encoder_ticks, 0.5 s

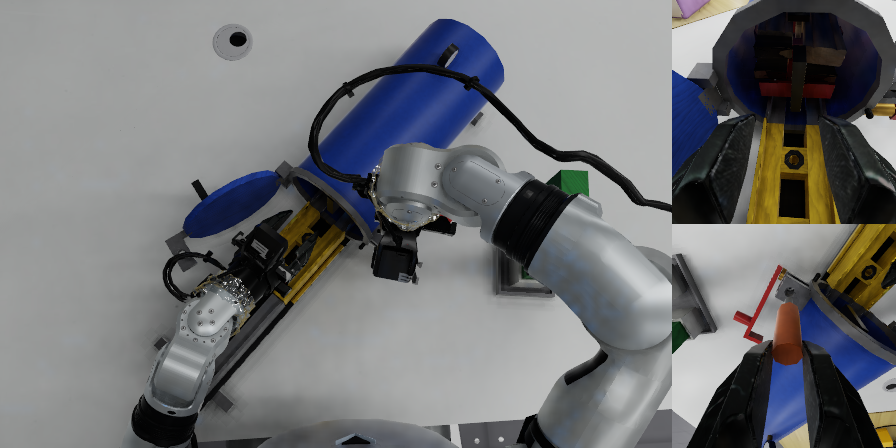R joints -116 -46 110 5 21 -25 70, 277 -60 187, 5 -1 -100, 23 97 1, 17. L joints -1 24 -13 -37 -20 52 -15, 290 50 110, 70 -59 -41, -65 -76 0, 38. Camera 123 12 839, 23 -1 -97, -4 -100 0
723,1526,3301,2101,2289,1768,2839,17,2038,2326,1904,1626,1820,2637,1872,38

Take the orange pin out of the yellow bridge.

723,1526,3301,2101,2289,1768,2839,1,1892,2333,1969,1502,1705,3069,1908,82
